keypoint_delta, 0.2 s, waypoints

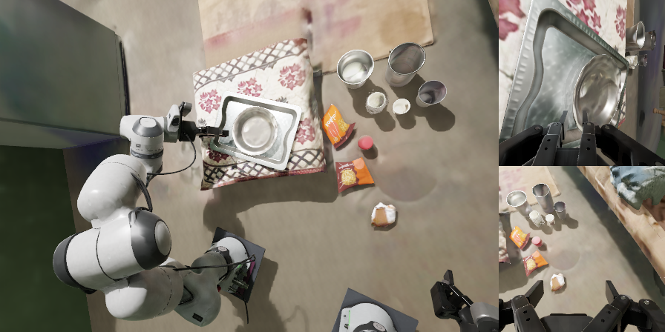R 216 627 -221, 16 89 43, 95 -2 -30, 88. L -456 904 127, 71 70 -1, 70 -71 1, 23. Camera 961, -36 93 0, 93 36 0

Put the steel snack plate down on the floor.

L500498504506493500502501501
